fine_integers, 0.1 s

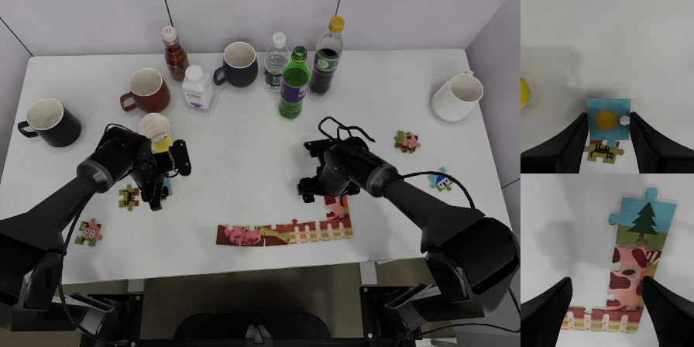R 252 -170 31, 0 0 -100, 16 -99 0, 73. L 270 207 42, 0 -1 -100, -97 -26 0, 44. Camera -3 -2 848, 35 -3 -94, -2 -100 2
25169,-17049,3144,-31288,-2485,-49,7315,26994,20681,4165,24892,-19071,116,4388

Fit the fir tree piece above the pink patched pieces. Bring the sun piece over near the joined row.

25168,-17049,3137,-31288,-2482,-44,7351,27337,16791,4566,24745,-19397,106,3710
